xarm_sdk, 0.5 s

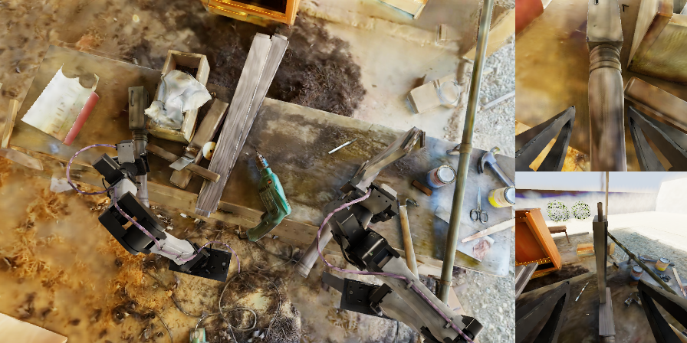R 311 -159 347, 89 -41 -20, -41 -91 0, 89. L 306 633 54, 65 23 -72, 30 -95 -2, 68. Camera 97 123 1138, 22 5 -97, 21 -98 0
right.set_servo_cartesian([311.0, -158.5, 346.6, 179.7, -78.3, -24.2])
right.set_gripper_position(840)
left.set_servo_cartesian([306.1, 633.4, 54.2, -178.1, -43.8, 16.3])
left.set_gripper_position(641)

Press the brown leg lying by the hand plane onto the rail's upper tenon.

right.set_servo_cartesian([311.0, -158.6, 346.5, 179.6, -78.3, -24.1])
right.set_gripper_position(850)
left.set_servo_cartesian([301.3, 625.2, 34.8, -180.9, -41.7, 18.2])
left.set_gripper_position(645)
